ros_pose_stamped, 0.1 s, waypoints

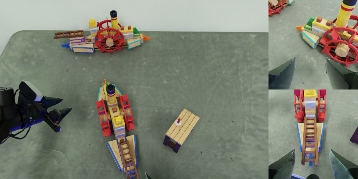R 127 -17 132, 83 25 -50, 29 -96 -1, 51. L 345 213 147, 62 -57 -54, -68 -74 0, 45. Camera 5 -8 708, 58 0 -81, 1 -100 0
right_pose: {position: {x: 0.1274, y: -0.0168, z: 0.1318}, orientation: {x: -0.857, y: -0.124, z: -0.495, w: 0.076}}
right_gripper: {position: 0.0510}
left_pose: {position: {x: 0.3454, y: 0.2127, z: 0.1469}, orientation: {x: 0.819, y: -0.318, z: 0.445, w: 0.174}}
left_gripper: {position: 0.0453}

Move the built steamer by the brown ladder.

right_pose: {position: {x: 0.1473, y: -0.0063, z: 0.1146}, orientation: {x: -0.859, y: -0.127, z: -0.490, w: 0.078}}
right_gripper: {position: 0.0519}
left_pose: {position: {x: 0.3452, y: 0.2128, z: 0.1467}, orientation: {x: 0.819, y: -0.317, z: 0.445, w: 0.174}}
left_gripper: {position: 0.0464}
